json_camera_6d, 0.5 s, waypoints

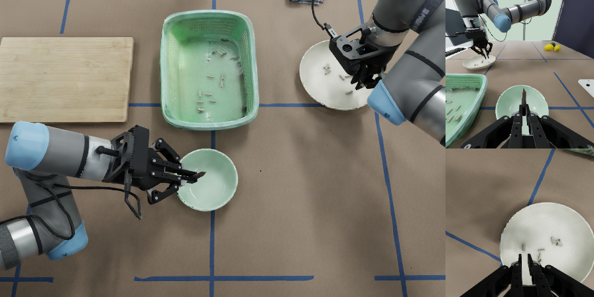R 323 -158 868, 5 40 92, -41 -83 38, 16. L -67 58 743, 81 21 54, -1 94 -35, 11. Camera 796, 1 -35 -94
{"right": {"position": [0.323, -0.158, 0.868], "rotation": [-0.909, 0.397, -0.128, -0.414, -0.827, 0.380], "gripper": 0.016}, "left": {"position": [-0.067, 0.058, 0.743], "rotation": [0.584, -0.282, -0.761, -0.007, 0.936, -0.352], "gripper": 0.011}}

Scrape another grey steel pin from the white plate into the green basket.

{"right": {"position": [0.321, -0.152, 0.875], "rotation": [-0.908, 0.398, -0.129, -0.416, -0.826, 0.380], "gripper": 0.016}, "left": {"position": [-0.067, 0.059, 0.743], "rotation": [0.584, -0.282, -0.761, -0.007, 0.936, -0.352], "gripper": 0.000}}
